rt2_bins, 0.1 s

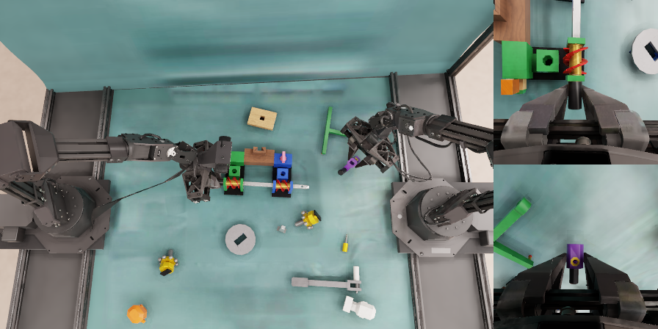R 149 -281 39, -21 21 -95, -75 -66 2, 22. L 81 84 54, -16 -48 -86, -99 3 17, 15. Camera -159 -6 1039, 28 2 -96, 1 -100 -1

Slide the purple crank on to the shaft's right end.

0 128 128 134 128 128 128 255 128 128 128 128 128 128 255
